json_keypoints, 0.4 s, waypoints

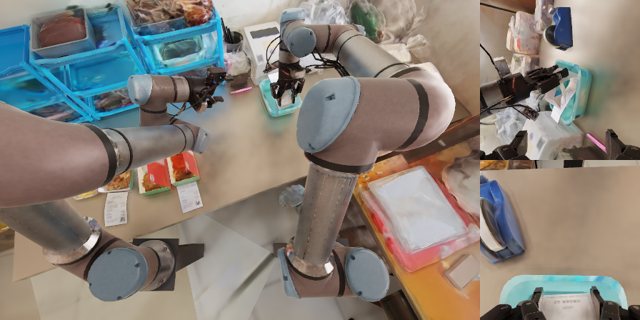R 624 -191 80, -37 -11 -92, -28 96 0, 56. L 586 54 203, 46 -74 -49, -26 41 -87, 87. Camera 81 16 777, 37 -1 -93, 0 -100 2
{"right": {"points": [668.7, -178.2, 190.9, 634.4, -227.6, 80.4, 613.1, -154.6, 80.5]}, "left": {"points": [530.2, 142.7, 261.8, 571.4, 76.2, 156.1, 599.7, 31.8, 249.8]}}

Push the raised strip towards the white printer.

{"right": {"points": [673.7, -179.0, 203.2, 639.9, -239.7, 93.7, 612.6, -145.2, 93.9]}, "left": {"points": [530.7, 143.2, 262.2, 571.4, 76.3, 156.5, 599.9, 32.0, 250.4]}}
